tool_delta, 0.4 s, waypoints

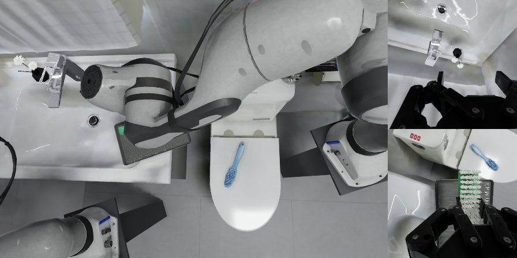R -170 739 212, 23 97 6, 31 -1 -95, 31. L -625 469 152, -17 86 47, -95 -1 -32, 87. Camera 1290, -11 97 21, 99 11 0

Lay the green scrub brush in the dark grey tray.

R464482533501497500469 L500500500500500500501
